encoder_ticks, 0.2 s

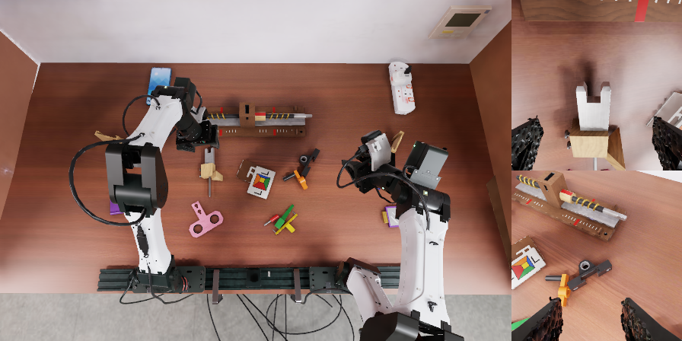R joints -20 65 50 -41 -39 -36, 296 -242 213, 63 44 -64, 52 -85 -8, 37. L joints -6 127 99 -68 16 -7, 395 166 62, -12 -26 -96, 5 -97 26, 76. Camera 38 5 903, 31 0 -95, 0 -100 0
1825,2786,2621,1583,1607,1633,37,1978,3490,3179,1274,2225,1970,76

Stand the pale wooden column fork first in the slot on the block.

1825,2786,2621,1583,1607,1633,37,1960,3518,3172,1283,2231,1964,76
